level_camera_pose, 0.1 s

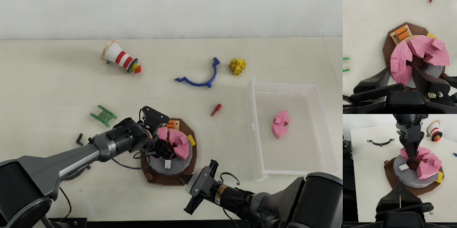R 38 783 147, -70 57 43, 52 -1 85, 0. L -57 765 250, 16 96 21, 85 -2 -53, 50. Camera 834, 0 91 42, 100 0 0
R509696287430557543552499585000 L486691313516596521585498447050

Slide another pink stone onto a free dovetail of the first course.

R511697287432559543553499585000 L487691312515596522584499446050
